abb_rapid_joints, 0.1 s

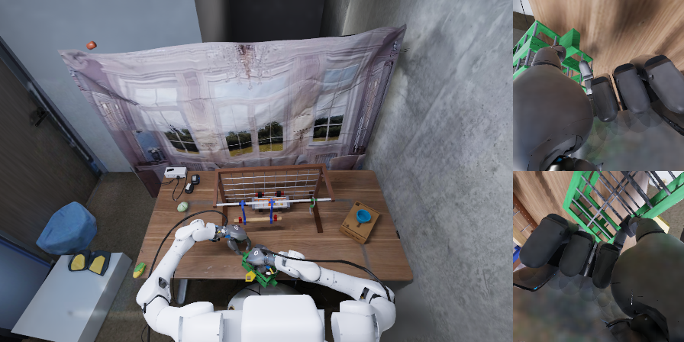R joints -35 -47 -58 -145 -57 -9 55, 300 72 151, 7 -6 -100, -68 -73 0, 8, tips -44 -157 227, -45 -173 228, -17 -147 130, 6 -146 128, 25 -145 122. L joints 34 55 35 -90 16 -46 -41, 394 132 108, -30 -7 -95, 71 -68 -17, 26, tips -78 148 218, -78 182 219, -37 148 124, -17 150 124, 3 154 118. Camera -89 39 1346, 63 2 -77, 0 -100 -3
T_ROB_R: MoveAbsJ [-35.1,-46.7,-58.3,-144.5,-57.1,-8.6,55.2], vmax, fine, tool0;
T_ROB_R: g_MoveTo 8.5;
T_ROB_R: Set_thumb [-44.3,-157.4,226.9];
T_ROB_R: Set_index [-44.8,-173.1,228.5];
T_ROB_R: Set_middle [-17.1,-147.4,129.8];
T_ROB_R: Set_ring [6.1,-146.4,127.9];
T_ROB_R: Set_little [24.9,-144.7,121.9];
T_ROB_L: MoveAbsJ [34.3,54.6,34.5,-90.2,15.8,-46.4,-41.4], vmax, fine, tool0;
T_ROB_L: g_MoveTo 25.7;
T_ROB_L: Set_thumb [-78.1,147.6,218.0];
T_ROB_L: Set_index [-78.1,181.7,218.5];
T_ROB_L: Set_middle [-36.6,148.3,124.4];
T_ROB_L: Set_ring [-17.0,150.3,123.7];
T_ROB_L: Set_little [2.9,154.2,117.8];

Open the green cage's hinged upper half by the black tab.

T_ROB_R: g_MoveTo 0.0;
T_ROB_R: Set_ring [6.1,-146.4,128.0];
T_ROB_L: MoveAbsJ [35.6,54.2,34.6,-90.1,17.6,-46.0,-40.0], vmax, fine, tool0;
T_ROB_L: g_MoveTo 28.0;
T_ROB_L: Set_thumb [-77.6,148.5,217.8];
T_ROB_L: Set_index [-78.0,181.4,218.5];
T_ROB_L: Set_ring [-17.1,150.4,123.5];
